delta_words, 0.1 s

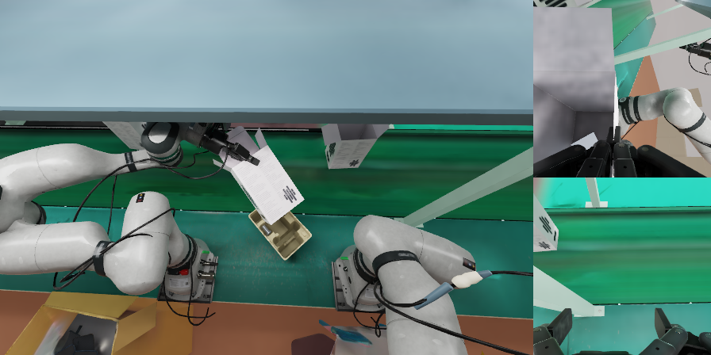R 690 494 203, 5 86 51, 100 -2 -7, 89. L -58 584 371, 87 36 -34, 23 -90 -37, 3. Camera 901, -3 88 47, 100 4 0

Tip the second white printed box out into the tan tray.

L right 24 down 3 near 27 tipnear 5 cw 1 tipright 1 close 2
